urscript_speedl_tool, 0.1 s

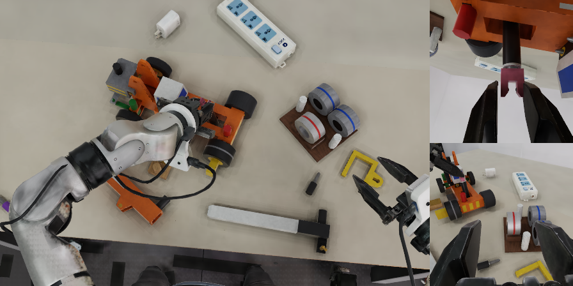R 244 775 212, -60 21 77, 79 0 61, 47. L -19 831 349, 42 67 61, -89 20 40, 20. Camera 935, 0 95 32, 100 0 0

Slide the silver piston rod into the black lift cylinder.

speedl(in_tool([0.000, 0.000, 0.000, 0.00, 0.00, 0.00]), a=5) # right
rq_move(105) # right
speedl(in_tool([0.003, 0.027, -0.005, 0.24, -0.01, -0.24]), a=5) # left
rq_move(242) # left
